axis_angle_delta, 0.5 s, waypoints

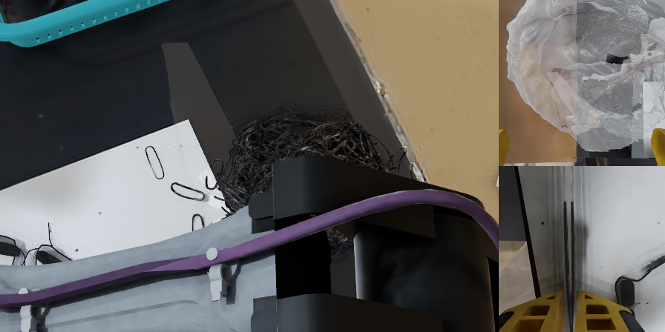R 151 79 21, -1 -2 -100, 100 1 -1, 6. L 275 347 309, 50 0 -87, 1 -100 0, 93. Camera -61 -3 889, 36 -15 -92, -38 -92 0

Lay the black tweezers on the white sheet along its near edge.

right position: 0.0 0.1 0.0; rotation: 0.39 -0.13 0.91 0.3; gripper: 2.1
left position: 0.0 0.0 0.0
